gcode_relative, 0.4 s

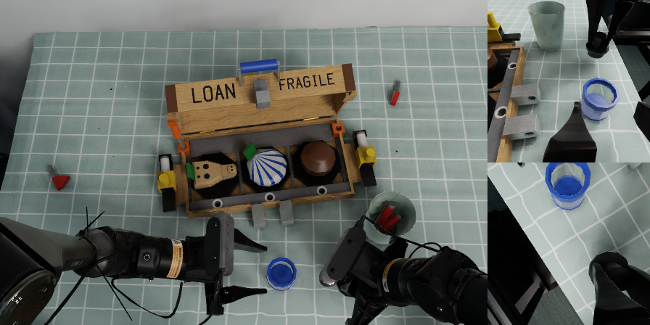R 128 -146 55, 17 29 -94, 86 -51 0, 22. L 146 1 58, -2 -87 -49, -100 2 0, 59. Camera 3 0 849, 38 3 -93, 0 -100 -3

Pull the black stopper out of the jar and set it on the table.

T1 G91 G1 X2.5 Y1.8 Z-18.3 A1.0 B-0.1 C0.0 S0.0
T2 G91 G1 X46.4 Y-16.4 Z38.6 A3.7 B-1.7 C8.7 S74.5
